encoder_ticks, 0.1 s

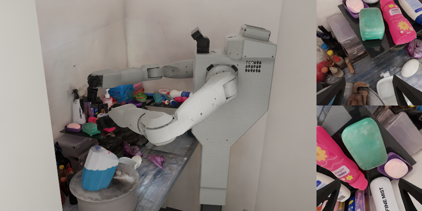R joints -77 -25 77 70 24 -19 89, 745 -72 412, 17 -8 -98, 90 42 12, 88. L joints 74 57 -89 -110 82 32 -8, 617 89 392, 51 -55 -66, -73 -69 0, 71. Torso joints -63. Base. Camera 157 1581 1077, 10 -93 -34, -99 -11 0
1173,1768,2921,2841,2324,1837,3057,88,2886,2698,1030,798,2984,2409,1955,71,-63,0,0,2048

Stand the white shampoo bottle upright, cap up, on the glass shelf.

1169,1721,2934,2882,2295,1898,3054,89,2886,2698,1030,798,2984,2409,1955,72,-63,0,0,2048
